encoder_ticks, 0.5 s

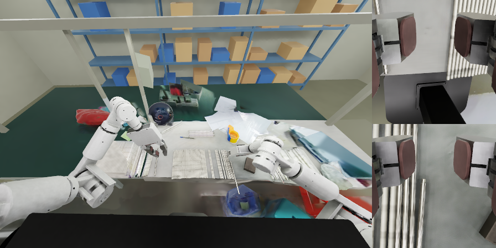R joints 123 -69 35 104 20 -90 -129, 543 -327 58, 41 2 -91, 5 -100 0, 48. L joints -118 -94 123 -100 -28 113 -50, 505 182 120, 1 -27 -96, 4 -96 27, 49. Torso joints 362. Base. Camera 63 -2 886, 69 2 -73, 2 -100 -1
3443,1267,2448,3227,2278,1028,581,48,705,983,3446,916,1735,3333,1484,49,362,0,0,2048

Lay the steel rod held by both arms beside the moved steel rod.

3447,1258,2451,3245,2377,933,616,46,705,983,3446,916,1735,3333,1484,43,362,0,0,2048
